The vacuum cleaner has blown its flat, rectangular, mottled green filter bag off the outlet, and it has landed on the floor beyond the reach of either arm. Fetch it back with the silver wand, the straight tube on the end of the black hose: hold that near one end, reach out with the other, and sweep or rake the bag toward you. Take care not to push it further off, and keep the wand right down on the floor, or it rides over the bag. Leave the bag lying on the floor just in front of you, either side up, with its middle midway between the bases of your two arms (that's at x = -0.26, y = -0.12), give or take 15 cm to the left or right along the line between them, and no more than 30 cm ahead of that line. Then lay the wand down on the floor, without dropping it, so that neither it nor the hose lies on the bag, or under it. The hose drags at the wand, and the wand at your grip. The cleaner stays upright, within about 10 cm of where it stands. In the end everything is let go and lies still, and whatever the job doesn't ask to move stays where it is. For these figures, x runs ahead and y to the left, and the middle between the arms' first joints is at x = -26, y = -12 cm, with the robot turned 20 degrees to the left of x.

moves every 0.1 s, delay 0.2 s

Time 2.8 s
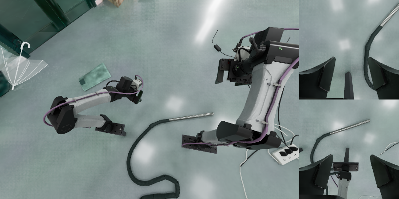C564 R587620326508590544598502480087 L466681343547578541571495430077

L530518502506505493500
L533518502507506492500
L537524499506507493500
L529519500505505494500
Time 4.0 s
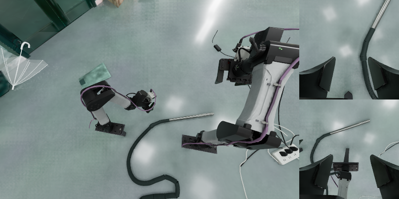C564 R587620326508590544598502480087 L488710336559574533553495416077

L539511502506507490500
L543511502507508489500
L544519499507510491500
L535515498505509492500
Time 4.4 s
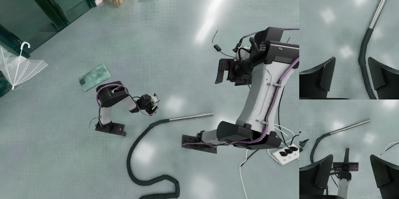C564 R587620326508590544598502480087 L494719334562572530549495413077

L535515497505509492500
L538516496505510491500
L542523492505512492500
L534518491504511493500
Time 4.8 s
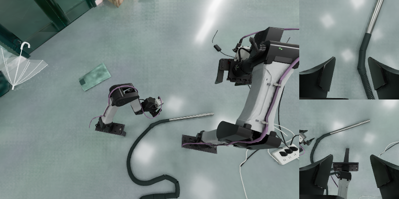C564 R587620326508590544598502480087 L502727333566570528543496410077

L533518491503511493500
L535519491503511492500
L539526489503512492500
L530521488502511494500
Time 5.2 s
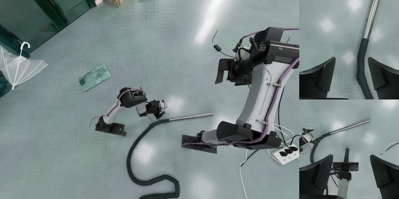C564 R587620326508590544598502480087 L510736331570567525536498407077

L529521487502512494500
L530519489503511494500
L532522489503511494500
L526521487502511495500
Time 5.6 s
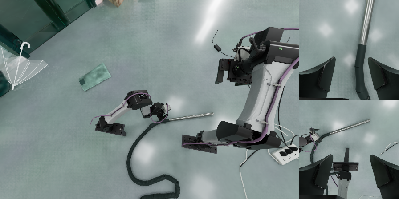C564 R587620326508590544598502480087 L519745329574564521528498404077

L520515488501510496500
L517512490501509496500
L515509490501508496500
L513510489501508496500
